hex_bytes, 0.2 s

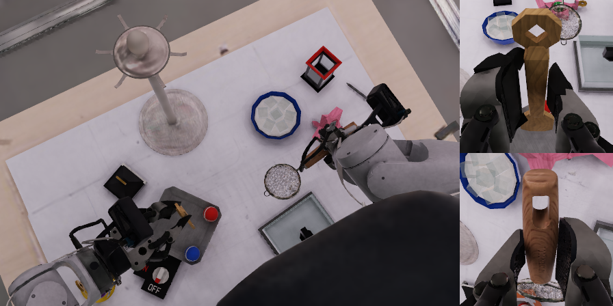R 185 979 230, -8 93 36, 65 32 -68, 23. L -81 908 94, 78 26 57, 60 -2 -80, 14. Camera 1134, 0 98 21, 100 0 0

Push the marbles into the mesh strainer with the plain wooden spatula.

6DD8118D578D747888EDF8067FB80380680B7FCFFF
